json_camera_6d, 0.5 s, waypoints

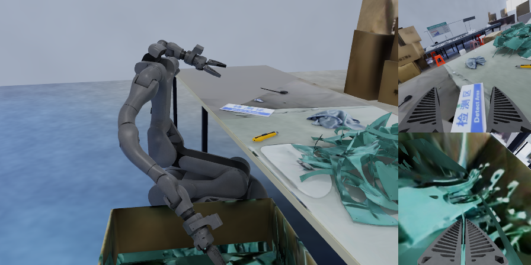R 100 522 1310, 56 79 -24, -27 -11 -96, 4. L 138 -373 2113, 92 39 -7, -31 58 -75, 119. Base. Camera 619, 0 -94 -34
{"right": {"position": [0.100, 0.522, 1.310], "rotation": [0.785, -0.601, -0.151, -0.265, -0.106, -0.958], "gripper": 0.004}, "left": {"position": [0.138, -0.373, 2.113], "rotation": [0.251, -0.715, -0.652, -0.305, 0.581, -0.754], "gripper": 0.119}, "base": [0.000, 0.000, 0.000]}

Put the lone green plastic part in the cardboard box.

{"right": {"position": [0.103, 0.520, 1.311], "rotation": [0.784, -0.603, -0.148, -0.263, -0.107, -0.959], "gripper": 0.000}, "left": {"position": [0.138, -0.373, 2.113], "rotation": [0.251, -0.715, -0.652, -0.305, 0.581, -0.754], "gripper": 0.119}, "base": [0.000, 0.000, 0.000]}
